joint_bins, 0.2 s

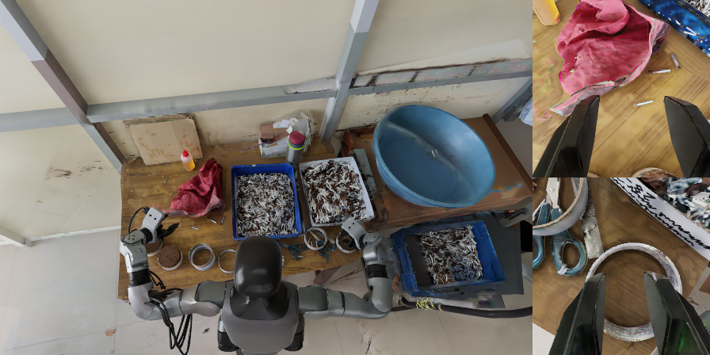R joints -8 -77 -7 0 27 32 63, 253 -302 54, 37 34 -87, 73 -69 4, 25. L joints 11 73 50 -1 -39 42 -67, 250 325 143, 68 -45 -57, -54 -84 1, 47. Camera -121 1 1166, 48 1 -88, 5 -100 2

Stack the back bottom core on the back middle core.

130 128 127 127 128 126 128 80 128 128 128 128 128 128 128 147
